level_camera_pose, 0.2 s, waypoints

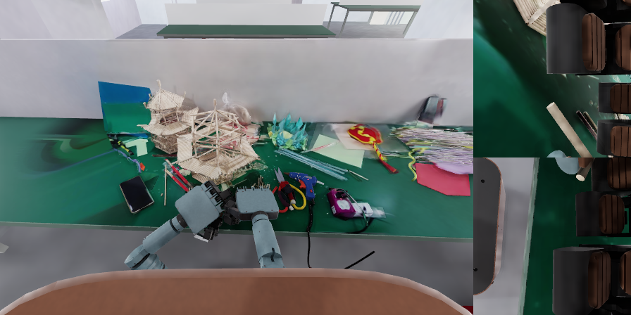R 9 571 316, -18 96 -21, -33 -26 -91, 2, tips -72 -82 99, -68 -98 103, -40 -90 84, -14 -82 62, 5 -92 53. L -40 563 342, 16 85 50, 52 -50 69, 24, tips -73 82 101, -71 113 107, -49 125 107, -12 82 61, 8 91 52. Base. Camera 601, 0 70 72, 100 0 0
R502643329482596479467474409002t500500500i500500500m500500500r500500500l500500500 L490641336516585550552450569024t500500500i500500500m500500500r500500500l500500500 B500500500

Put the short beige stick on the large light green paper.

R502643329482596479467474409000i500499501 L490641336516585550552450569026
